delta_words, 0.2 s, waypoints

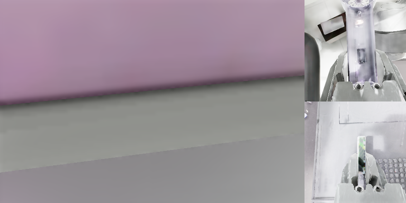R -40 359 405, 69 71 13, 16 2 -99, 10. L 84 426 663, -11 76 -64, -99 -1 16, 38. Camera 394, 0 54 84, 100 0 0

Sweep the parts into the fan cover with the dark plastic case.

R up 10 near 2 tipaway 0 close 10 L left 6 up 2 near 6 tipnear 1 cw 1 close 38
